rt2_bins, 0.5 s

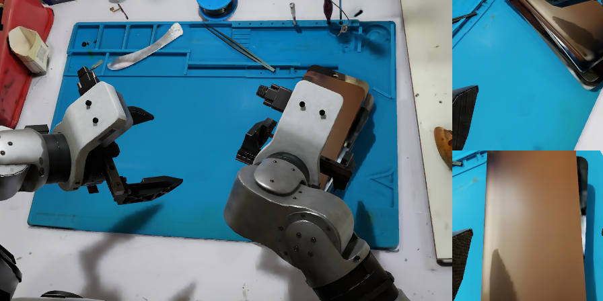R 267 -168 83, 65 -17 -74, -39 -91 -13, 82. L 241 -15 133, 34 -67 -66, -88 -47 2, 82. Camera -1 -207 707, 38 19 -91, 6 -98 -18

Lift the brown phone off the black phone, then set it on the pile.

0 128 127 118 128 128 128 0 129 128 129 128 128 128 0
